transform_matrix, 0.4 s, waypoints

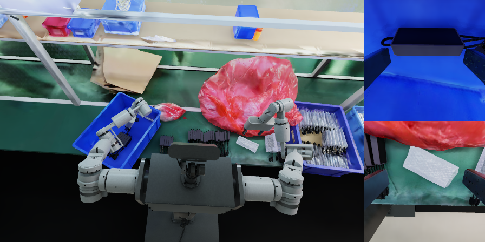R 424 -414 154, 5 2 -100, 1 -100 -2, 94. L 505 437 48, 2 40 -91, -100 8 1, 93. Camera -175 39 1275, 51 1 -86, 5 -100 2
right matrix: 0.999 0.011 0.049 0.424 0.010 -1.000 0.016 -0.414 0.050 -0.015 -0.999 0.154; gripper: 0.094
left matrix: -0.079 -0.997 0.020 0.505 -0.911 0.080 0.405 0.437 -0.405 0.013 -0.914 0.048; gripper: 0.093

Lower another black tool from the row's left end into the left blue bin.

right matrix: 0.999 0.009 0.049 0.424 0.009 -1.000 0.015 -0.414 0.050 -0.015 -0.999 0.154
left matrix: -0.066 -0.998 0.025 0.499 -0.914 0.070 0.399 0.422 -0.400 0.004 -0.917 0.196; gripper: 0.094
